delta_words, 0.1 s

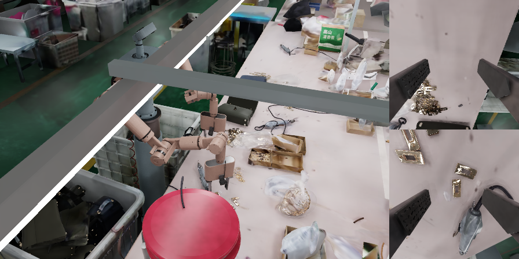R 121 1241 1279, -1 100 1, -95 -1 -32, 82. L 107 1225 1672, 0 100 0, -95 0 31, 82. Camera 1286, 0 56 83, 100 0 0

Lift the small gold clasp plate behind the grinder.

R down 3 close 40 L right 0 tipaway 0
